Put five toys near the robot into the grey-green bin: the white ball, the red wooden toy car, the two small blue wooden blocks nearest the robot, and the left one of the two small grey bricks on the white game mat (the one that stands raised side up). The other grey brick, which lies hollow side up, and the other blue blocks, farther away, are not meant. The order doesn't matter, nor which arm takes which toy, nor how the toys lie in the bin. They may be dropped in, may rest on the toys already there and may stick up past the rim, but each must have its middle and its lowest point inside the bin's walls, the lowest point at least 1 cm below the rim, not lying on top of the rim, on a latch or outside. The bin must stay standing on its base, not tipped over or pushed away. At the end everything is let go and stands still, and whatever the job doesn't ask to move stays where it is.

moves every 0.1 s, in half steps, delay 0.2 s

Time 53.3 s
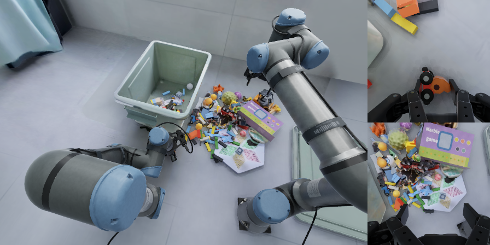C556 R583656401500600499582500443087 L490741367515596523544515411047

L474398456
L467378446
L461356449
L461352456
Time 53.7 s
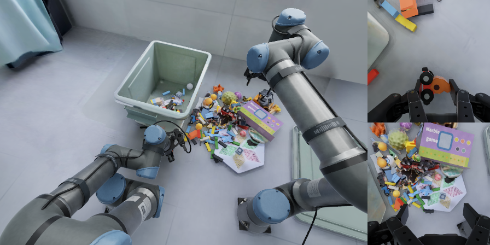C556 R583656401500600499582500443087 L487729361515596523544514411047

L463346479
L468344495
L475346526
L478350544
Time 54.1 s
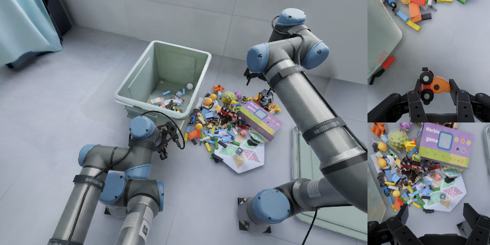C556 R583656401500600499582500443087 L480699354515596523544514411047

L485364577
L490378597
L499404624
L503420638
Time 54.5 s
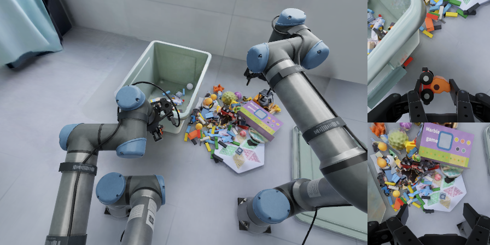C556 R583656401500600499582500443087 L477676363515596524544515411047

L511448651
L514464654
L517486659
L517498662
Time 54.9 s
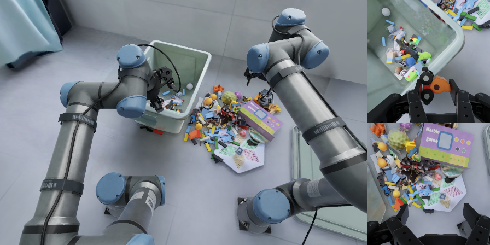C556 R583656401500600499582500443087 L478662391515596523544515411047

L519516660
L520524659
L521536654
L521542654
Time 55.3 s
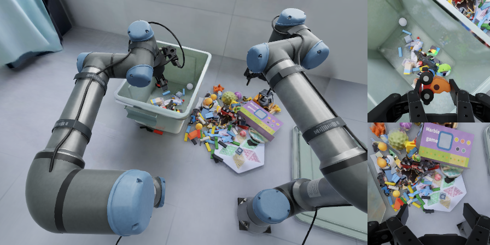C556 R583656401500600499582500443087 L481662417515596523544515411047

L521552651
L522558650
L524566647
L523570645
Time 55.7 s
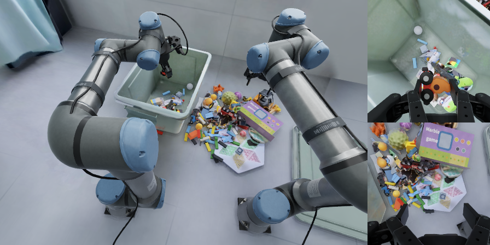C556 R583656401500600499582500443087 L485671447515596523544515411047

L522574640
L520574636
L520566613
L515558594
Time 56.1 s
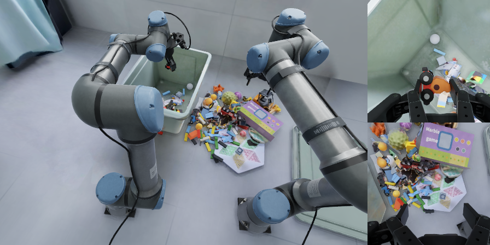C556 R583656401500600499582500443087 L488682470515596523544515411047

L511536554
L505522532
L503508510
L502506504
